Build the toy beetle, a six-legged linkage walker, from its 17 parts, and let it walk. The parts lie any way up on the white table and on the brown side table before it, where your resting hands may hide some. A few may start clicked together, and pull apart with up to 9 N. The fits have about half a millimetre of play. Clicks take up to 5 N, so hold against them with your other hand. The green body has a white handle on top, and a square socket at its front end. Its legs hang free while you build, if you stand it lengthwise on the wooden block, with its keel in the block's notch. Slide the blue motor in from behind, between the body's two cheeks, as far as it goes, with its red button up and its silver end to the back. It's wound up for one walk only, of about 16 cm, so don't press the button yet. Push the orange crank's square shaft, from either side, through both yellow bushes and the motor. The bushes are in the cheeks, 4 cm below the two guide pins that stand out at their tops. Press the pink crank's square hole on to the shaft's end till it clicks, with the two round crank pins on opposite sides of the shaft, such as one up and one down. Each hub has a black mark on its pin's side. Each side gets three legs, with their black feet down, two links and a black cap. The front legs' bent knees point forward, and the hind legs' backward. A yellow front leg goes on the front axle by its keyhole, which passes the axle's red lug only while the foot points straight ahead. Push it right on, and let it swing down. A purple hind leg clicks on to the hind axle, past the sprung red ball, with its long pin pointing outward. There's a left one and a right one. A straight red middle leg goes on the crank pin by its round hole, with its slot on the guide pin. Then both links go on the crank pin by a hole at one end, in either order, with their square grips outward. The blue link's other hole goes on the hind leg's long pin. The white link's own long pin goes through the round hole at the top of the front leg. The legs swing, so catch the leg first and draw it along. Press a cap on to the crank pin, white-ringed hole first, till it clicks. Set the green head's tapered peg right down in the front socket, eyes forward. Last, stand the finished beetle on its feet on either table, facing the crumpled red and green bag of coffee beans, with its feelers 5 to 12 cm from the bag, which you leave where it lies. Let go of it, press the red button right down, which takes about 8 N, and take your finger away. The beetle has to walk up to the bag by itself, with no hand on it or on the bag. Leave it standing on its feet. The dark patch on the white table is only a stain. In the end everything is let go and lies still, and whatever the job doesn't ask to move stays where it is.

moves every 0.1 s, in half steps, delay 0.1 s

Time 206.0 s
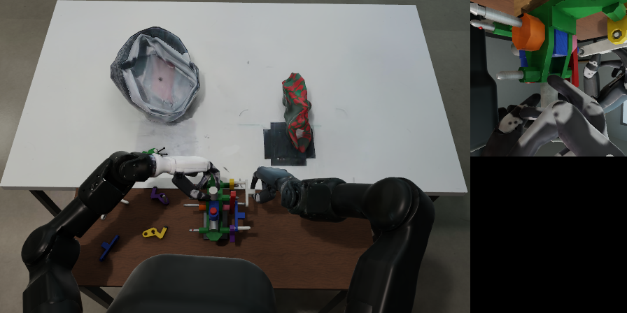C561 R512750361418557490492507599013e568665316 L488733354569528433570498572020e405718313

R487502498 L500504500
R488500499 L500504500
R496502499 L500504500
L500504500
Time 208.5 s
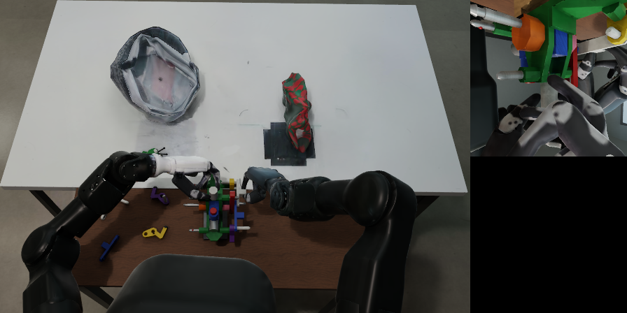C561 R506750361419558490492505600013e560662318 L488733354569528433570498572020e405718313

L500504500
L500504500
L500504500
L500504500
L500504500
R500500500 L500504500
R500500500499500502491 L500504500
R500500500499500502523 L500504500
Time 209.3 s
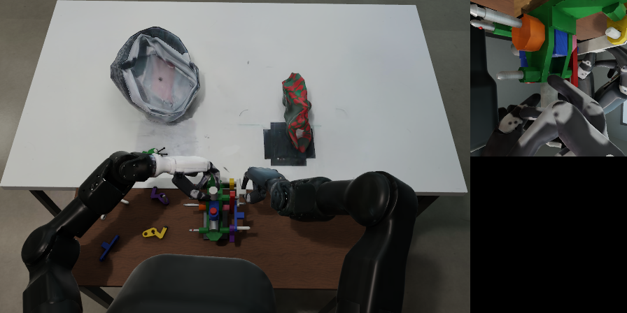C561 R506750361418557490491505600013e561663318 L488733354569528433570498572020e405718313

R500500500499500502523 L500504500
R500500500500500500513 L500504500
R506502502 L500504500
R504502501 L500504500
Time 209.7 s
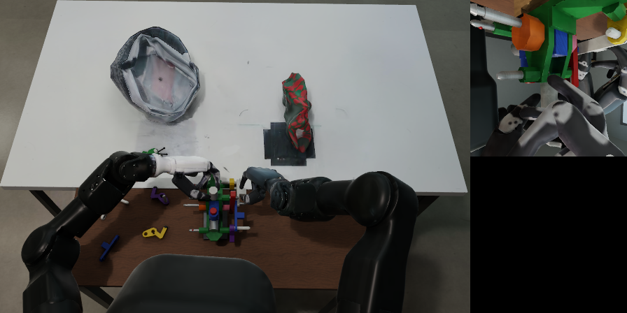C561 R505749360418556490491505599025e561662318 L488733354569528433570498572020e405718313

L500504500
L500504500
L500504500
L500504500
L500504500
L500504500
L500504500
L500504500
L500504500
R524484505 L500504500
R547468507 L500504500
R564474514504492508505 L500504500
R566482521511482515505 L500504500
R581506524512480518506 L500504500
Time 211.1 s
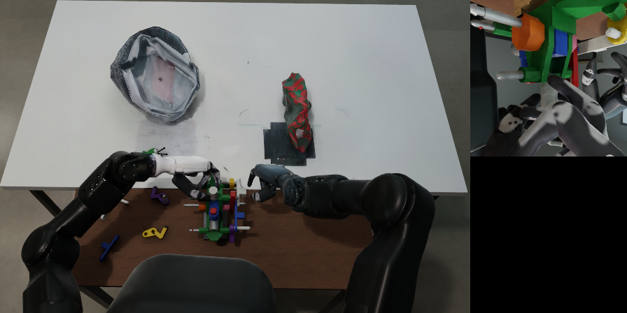C561 R512745361418554484482502598026e568661315 L488733354569528433570498572020e405718313

R591524521512478518505 L500504500
R567524513507492510500e568558477 L500504500
R568530512507494505506e562558475 L500504500
R573530511513484507506 L500504500
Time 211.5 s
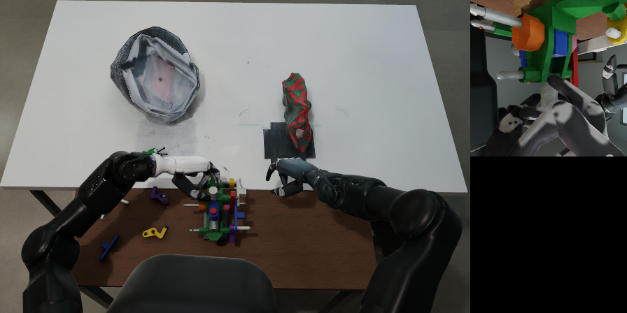C561 R523747365416549475467492594028e581670312 L488733354569528433570498572020e405718313

R577530516513488507505 L500504500
R581536514510494500507 L500504500
R577534513513492495506e544562473 L500504500
R579530517516492492500e563598449 L500504500
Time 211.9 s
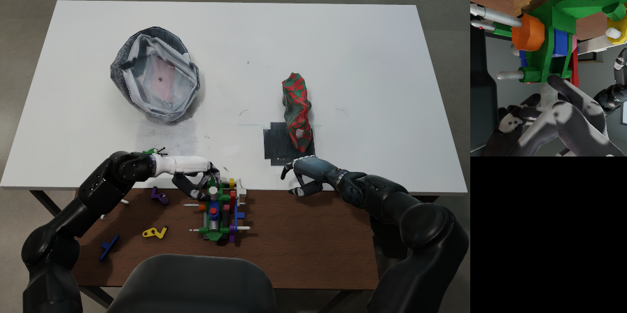C561 R535751368419550470456481588033e587679308 L488733354569528433570498572020e405718313

R569532507508500496500 L500504500
R587556496500510490506 L500504500
R584554496501506481506 L500504500
R577534509507504483505 L500504500
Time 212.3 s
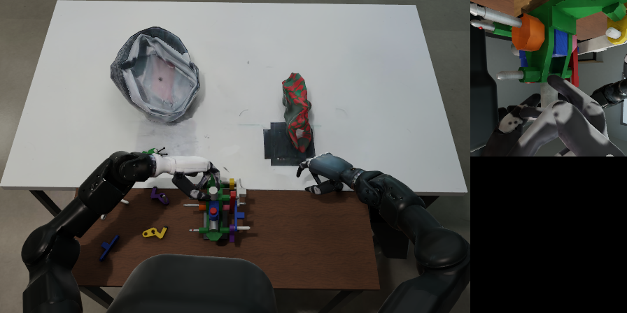C561 R547755371424559473452477584035e595692302 L488733354569528433570498572020e405718313

R555522505505504489500 L500504500
R557532499498510486500 L500504500
R566538501496510475500 L500504500
R559520510500510476500 L500504500
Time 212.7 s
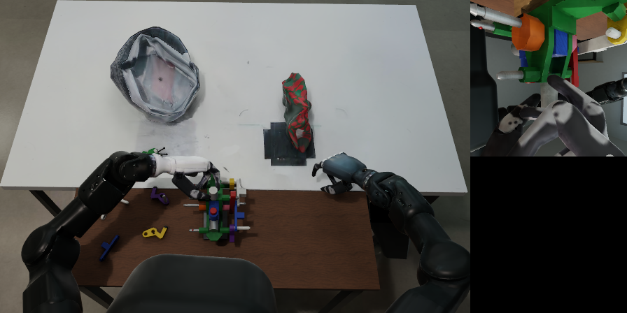C561 R559760373431569478452480585036e598697298 L488733354569528433570498572020e405718313

R550508516498512479500 L500504500
R546506515496512478500 L500504500
R540504514497510480500 L500504500
R522500511498506489500 L500504500
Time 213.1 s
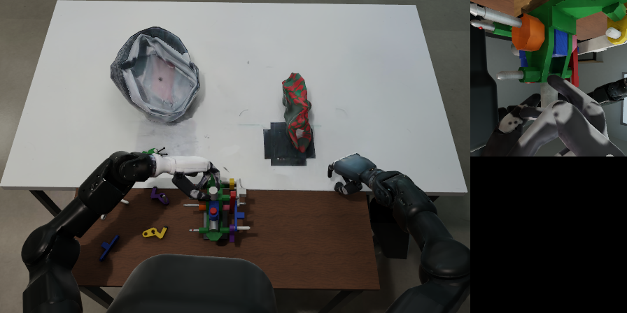C561 R569763375441579481457489590036e598696299 L488733354569528433570498572020e405718313

R520502510498506489500 L500504500
R520504507495508489500 L500504500
R514502505497506490500 L500504500
R510500507497504493500 L500504500
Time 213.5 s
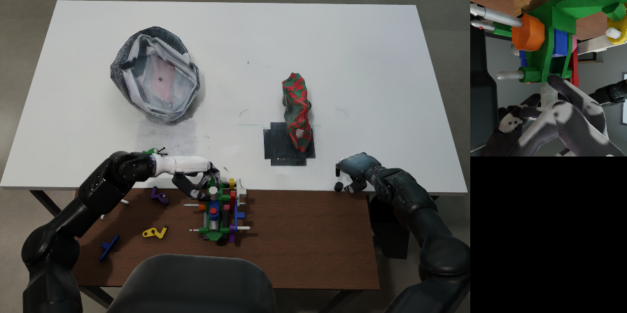C561 R575764376447583482461495592036e597695300 L488733354569528433570498572020e405718313

R510502507496504492500 L500504500
R508502506496504492500 L500504500
R508502506497504493500 L500504500
R507502505e496508502 L500504500
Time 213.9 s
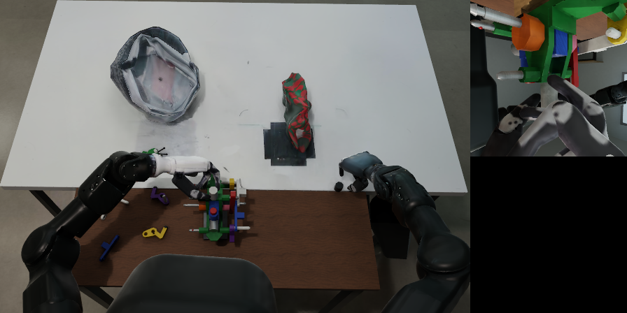C561 R577765377451585482464499593036e596694301 L488733354569528433570498572020e405718313

R502500504 L500504500
L500504500
R500504497 L500504500
R498504499 L500504500
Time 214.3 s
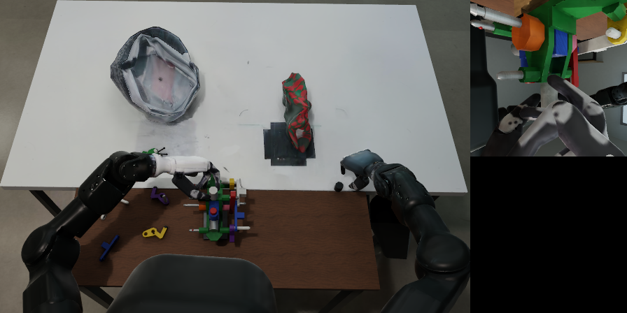C561 R578764378452586482465500594036e595694301 L488733354569528433570498572020e405718313

L500504500
L500504500
L500504500
L500504500
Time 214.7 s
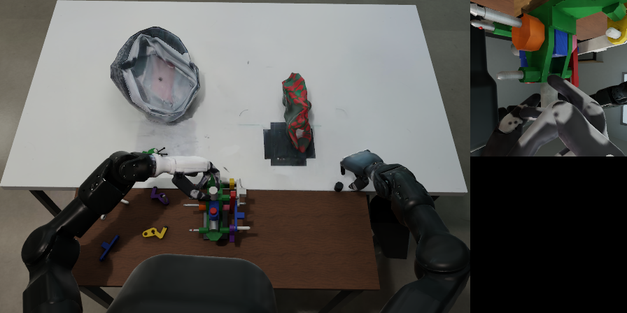C561 R578765378452586482465500594036e595695301 L488733354569528433570498572020e405718313

L500504500
L500504500
R492512497 L500504500
R487522493 L500504500
R486528492 L500504500
R487524493 L500504500
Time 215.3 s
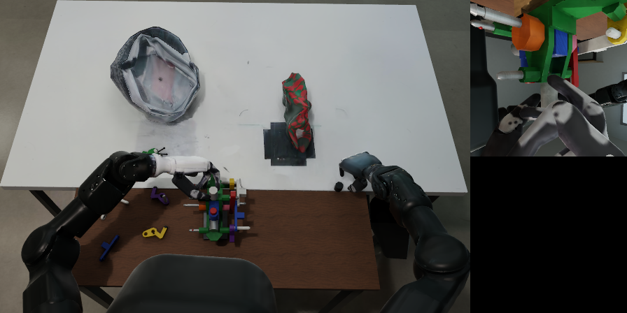C561 R577767377452586482465500594036e595696301 L488733354569528433570498572020e405718313

R489518495 L500504500
R490514497 L500504500
R490514497 L500504500
R490514497 L500504500
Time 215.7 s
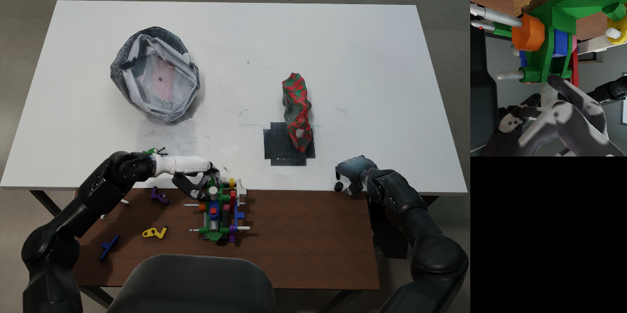C561 R576770376452586482465500594036e595698301 L488733354569528433570498572020e405718313

R491516496 L500504500
R492512497 L500504500
R496506499498500499460 L500504500
R497502500500500497460 L500504500
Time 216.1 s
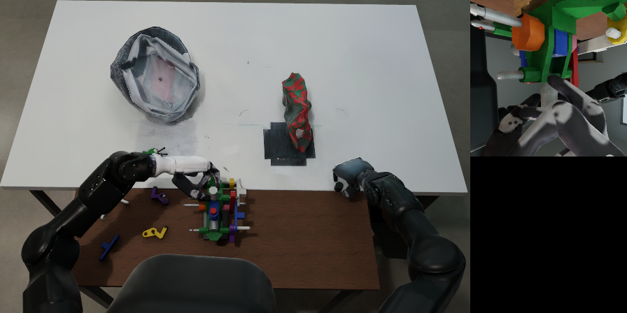C561 R574772376452586482465500594029e594699301 L488733354569528433570498572020e405718313

R499500502501500498483 L500504500
R500500500500500500483 L500504500
R500500500500500500483 L500504500
L500504500
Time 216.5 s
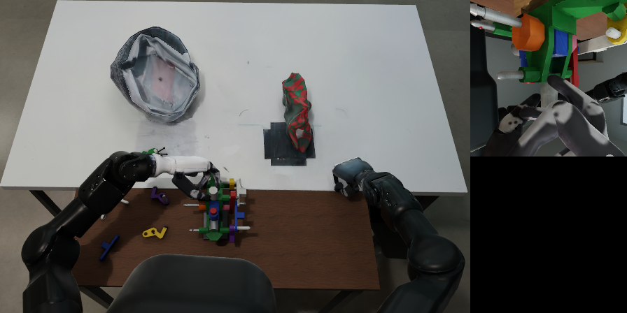C561 R574772376453586482465501594022e594699301 L488733354569528433570498572020e405718313

L500504500
L500504500
L500504500
L500504500
L500504500
L500504500
L500504500
R500472500 L500504500
R498444499 L500504500
R485422497495508511490 L500504500
R480410498490516520490 L500504500
R472418495489518526490 L500504500
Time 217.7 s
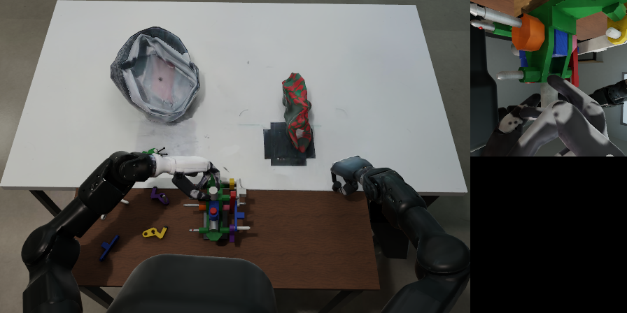C561 R570764374447582478468504595022e596694301 L488733354569528433570498572020e405718313

R469430492486518527490 L500504500
R468444487483518527490 L500504500
R465448487485518528490 L500504500
R465454487485518528490 L500504500
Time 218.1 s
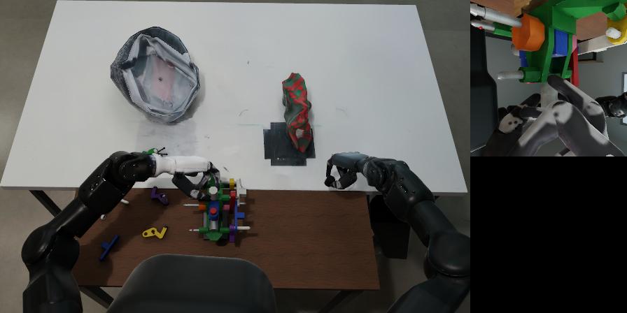C561 R562752371429567477479510597022e598689300 L488733354569528433570498572020e405718313

R463460486483518527490 L500504500
R463466486483518527490 L500504500
R462468485483518527490 L500504500
R463474483480518528490 L500504500
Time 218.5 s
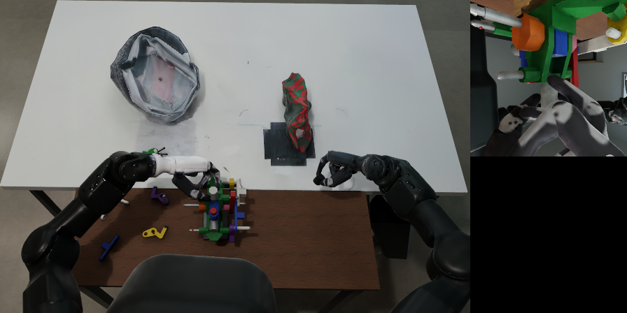C561 R554745369414547481489519598022e599688299 L488733354569528433570498572020e405718313

R462478480480518528490 L500504500
R462486480482518529490 L500504500
R462490480482518529490 L500504500
R465498480480518528490 L500504500
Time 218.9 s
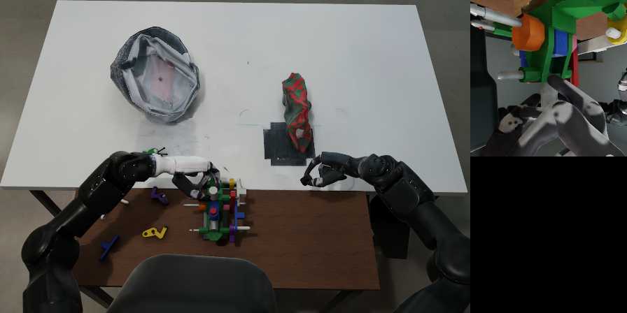C561 R545739365404526488496531595022e599689298 L488733354569528433570498572020e405718313

R465500480480518528490 L500504500
R462504480480518528490e505508493 L500504500
R461508479480518528490e505506493 L500504500
R461506482484518526490 L500504500
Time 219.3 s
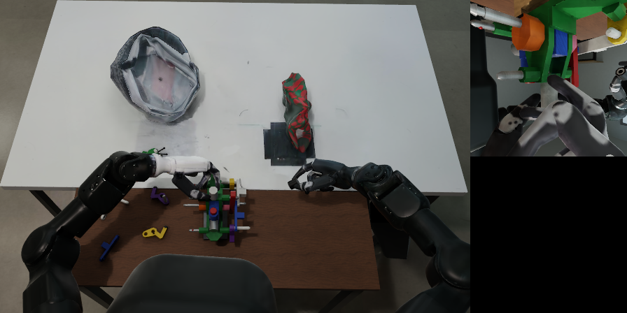C561 R536739361400503499501545590022e600693296 L487733354569528433570498572020e405718313

R463504483483518527490 L500504500
R461516479480518528490 L500504500
R460528476477518528490e500526493 L500504500
R455534473477516528490e498524496 L500504500
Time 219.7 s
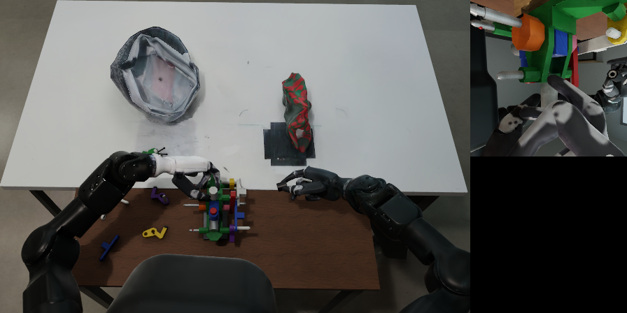C561 R529739359402484514503555583022e601698295 L487733354569528433570498572020e405718313

R456526479483516527490 L500504500
R472514487490508517490 L500504500
R476520485490506515490 L500504500
R478524489488510516490e493512503 L500504500
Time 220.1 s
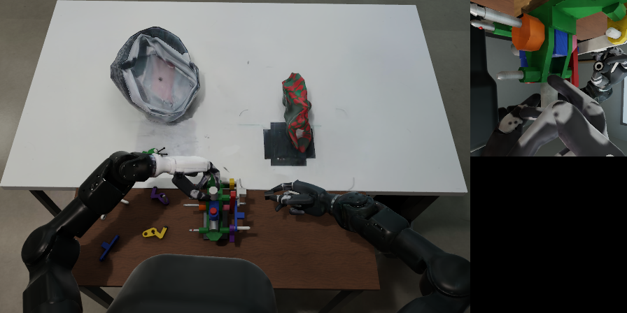C561 R522743356408471525501564577022e600703294 L487733354569528433570498572020e405718313

R475526487490508515490e492510504 L500504500
R479516492493506510490 L500504500
R484500501499504509490 L500504500
R487504498498502506490 L500504500
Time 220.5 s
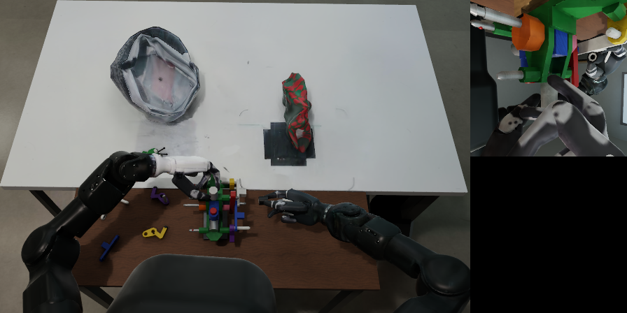C561 R518747354412465532500569573022e599705294 L487733354569528433570498572020e405718313

R488510496497504505490 L500504500
R485508497498504506490e493502507 L500504500
R483506496497502508490e491500509 L500504500
R484504498497502505490 L500504500
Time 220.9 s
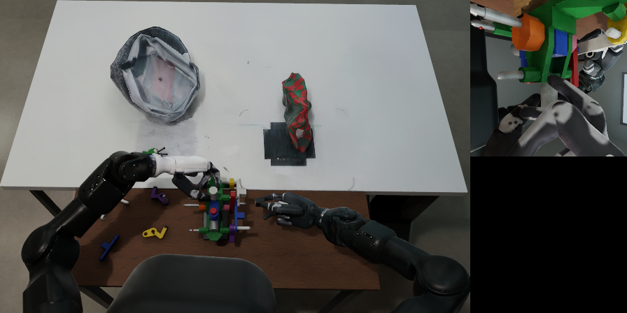C561 R516749353414463535499571571022e598707294 L487733354569528433570498572020e405718313

R488496503 L500504500
R492496501 L500504500
R496496502 L500504500
R498496503 L500504500
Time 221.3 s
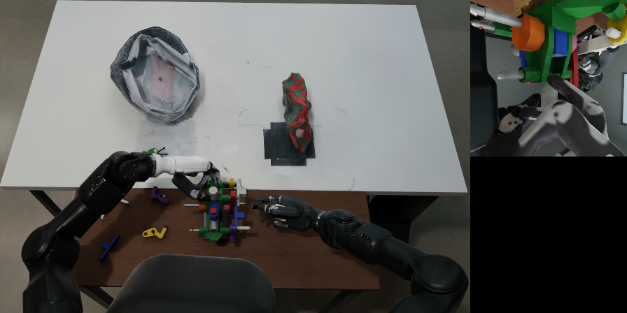C561 R515750353415463536498572570022e597708295 L487733354569528433570498572020e405718313

R499496504 L500504500
R500496503 L500504500
L500504500
L500504500
L500504500
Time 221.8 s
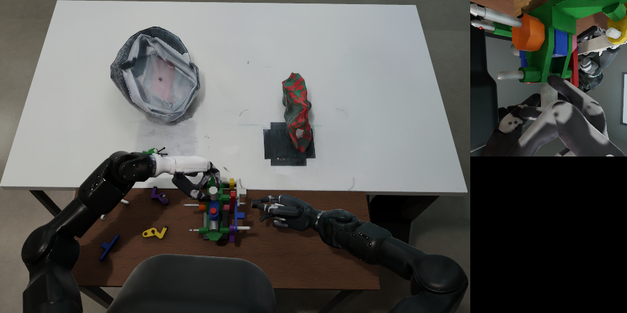C561 R514750353415462536498571570022e597708295 L487733354569528433570498572020e405718313

L500504500
R494496501 L500504500
R490492500 L500504500
R485494497 L500504500
R482494497 L500504500
R487496498 L500504500
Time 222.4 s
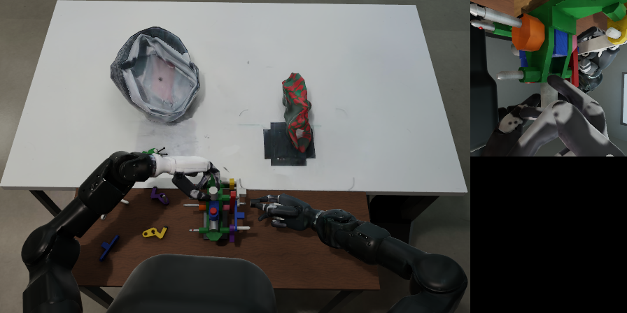C561 R513749353415462537499572570022e597708295 L487733354569528433570498572020e405718313

R493498500 L500504500
L500504500
L500504500
L500504500
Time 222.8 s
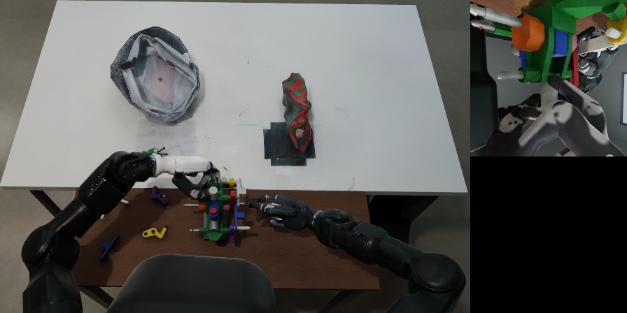C561 R512749353415462537498571570022e596708296 L487733354569528433570498572020e405718313

L500504500
L500504500
L500504500
L500504500
R496500499 L500504500
R494500498 L500504500
R491500499 L500504500
R491498499 L500504500
R488500499 L500504500
R491502499 L500504500
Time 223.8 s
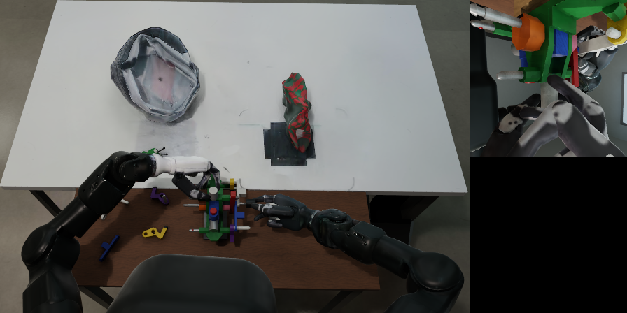C561 R511749353415462537498571570022e596708296 L487733354569528433570498572020e405718313

R490502497 L500504500
R492506497 L500504500
R495504497 L500504500
R497502498 L500504500
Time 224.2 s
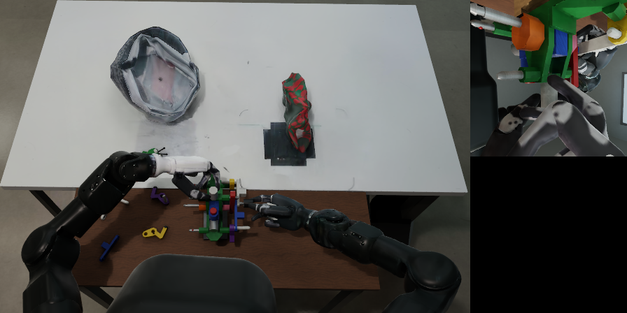C561 R509749353415462536498571570022e595709297 L487733354569528433570498572020e405718313

L500504500
L500504500
L500504500
L500504500
L500504500
L500504500
R493500500 L500504500
R488500499 L500504500
R487500498 L500504500
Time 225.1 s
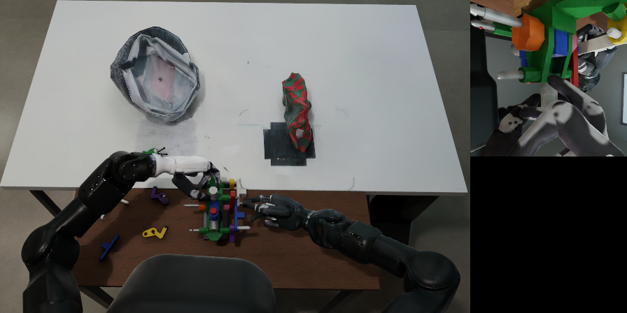C561 R508749353415462537498571570022e595709297 L487733354569528433570498572020e405718313

R486500500 L500504500
R480500498 L500504500
R479500495 L500504500
R486500495 L500504500
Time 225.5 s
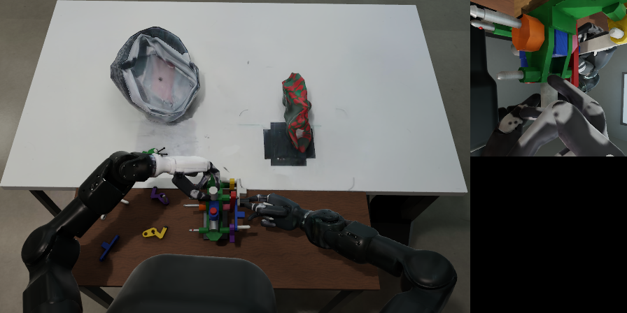C561 R507749353415462537499571571022e594710297 L487733354569528433570498572020e405718313

R487500493 L500504500
R487500493 L500504500
R487500493 L500504500
R487500493 L500504500
R487500493
R487500493 L500504500
R489500495 L500504500
R492500497500498503490 L500504500
R498500499500500503490 L500504500
R500502500499502502514 L500504500
R498502499499500502513 L500504500
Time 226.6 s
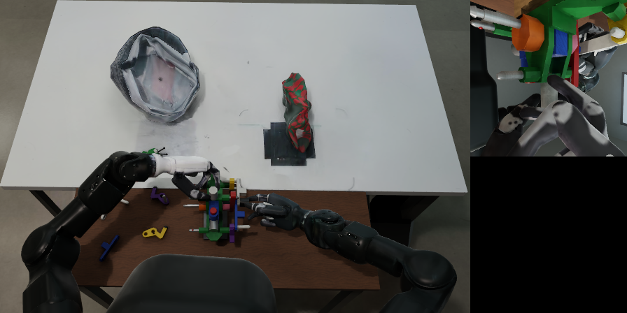C561 R507749354416462538499571571022e594710297 L487733354569528433570498572020e405718313

R497500498499500502509 L500504500
L500504500
L500504500
L500504500
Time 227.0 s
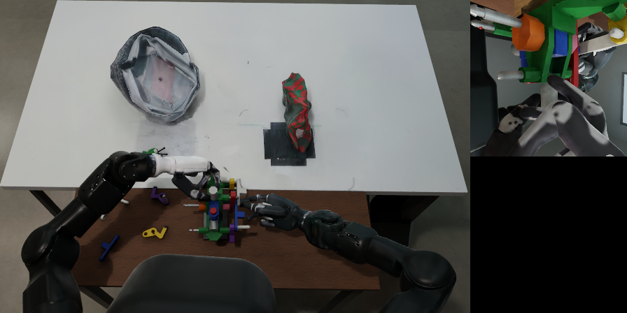C561 R506749353416461538499571571024e593710297 L487733354569528433570498572020e405718313

L500504500
L500504500
L500504500
L500504500
L500504500
L500504500
L500504500
L500504500
hold
L500502500500500500490
L500502500500500500521
L500502500500500500521
L500502500500500500513
L503490502502500497505
L502486504
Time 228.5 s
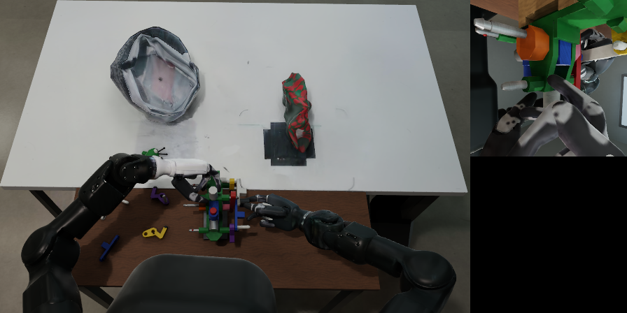C561 R506749353416461538499571570024e594710297 L487736354569528433569500572031e405719313

L503488502
L503492502
L502494501
L502496501
hold
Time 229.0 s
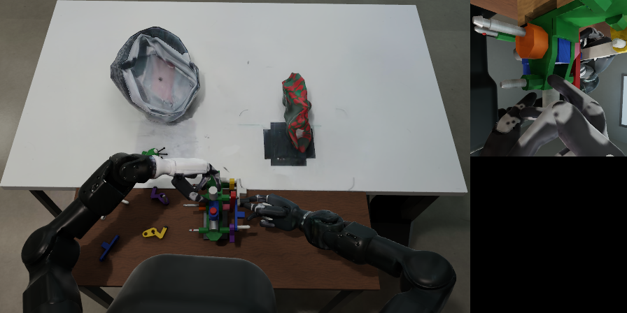C561 R506749353416461538499571570024e594710297 L487735354569528433569500572032e405718313

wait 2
R513506495 L482492519
R531514488 L463484538
R542520483 L449482547
R548522485 L443484548500498503500
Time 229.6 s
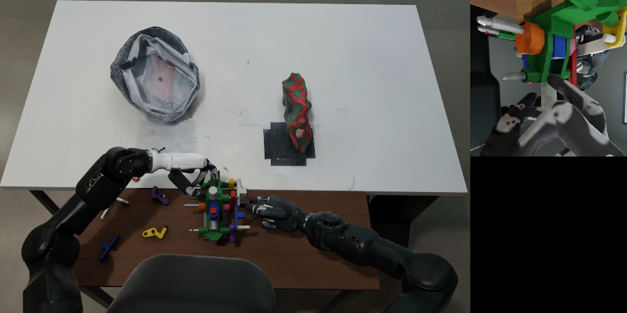C561 R508750352416460537498571571024e595711296 L484733358568527432571498571032e405716314

R534516490 L439508530511500513500
R520510497 L437530512520502520500
R507502500 L450530501516502516500
R504502501 L455540497516502519500
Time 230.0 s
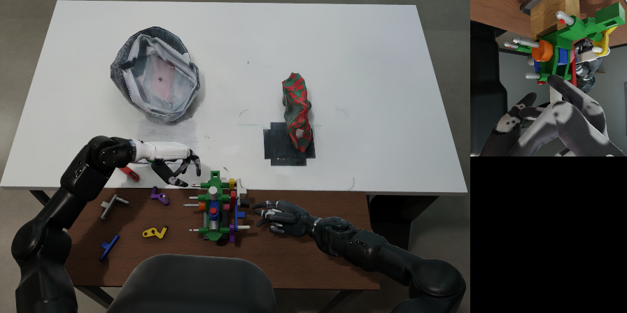C561 R513752350416461538498571570024e597711293 L473734363566539435571497570032e402713314

R504502501 L450554498524504525500
R504500501 L465538494516504516500
L464538496516502516500
L457548501525504523500
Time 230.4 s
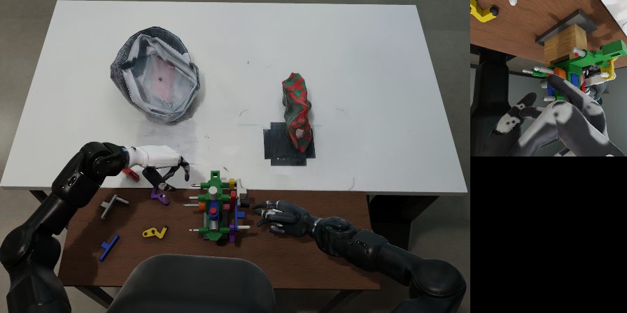C561 R513752350416461538499571570024e597711293 L466741364558555441573496568032e396713311

L454554499527506527500
L455554497527504527500
L461548499527504524500
L464546499527504524500
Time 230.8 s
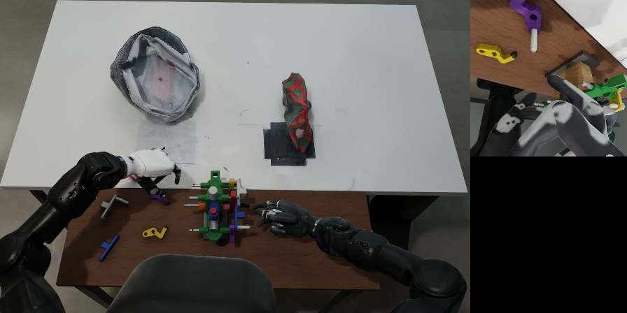C561 R513752350416461538499571570024e598711293 L458749365545576454576495565032e392714307

L467546501529502525496e476498483
L473544500526500526500e479498485
L473540500526500529500
L482532502525500523500
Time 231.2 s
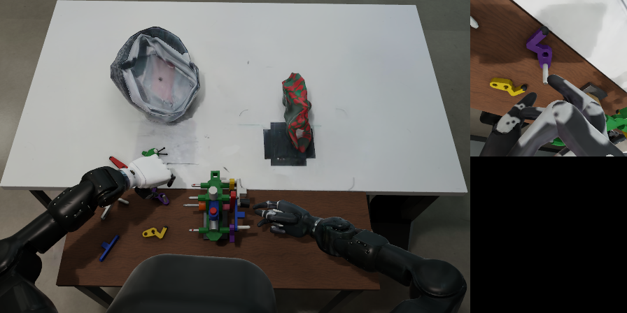C561 R513752350416461538499571570024e598711293 L452757367528592472578495562032e388714304

L491524496515502513500
L492522497512500514500
L489520502517498517500
L494522498516498516500
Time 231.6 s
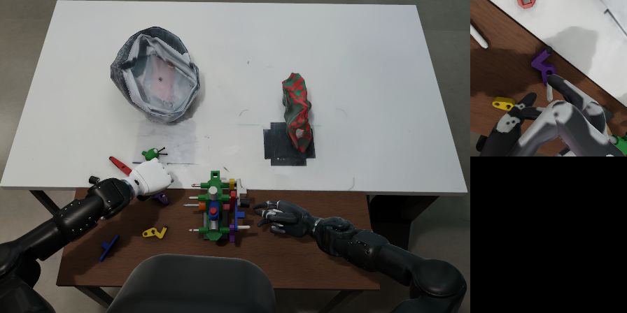C561 R513752350416461538499571570024e598711293 L450760369517598486579495562032e387716303

L499524494513498517500
L503524495513498517500
L509522494513498517500
L506520495511498513500
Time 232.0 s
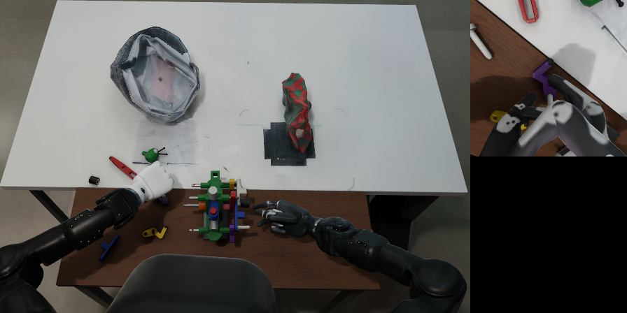C561 R513752350416461538499571570024e598711293 L449763370505600499578497562032e388718302

L506514492504498505500
L500510493
L497506498
L497506498
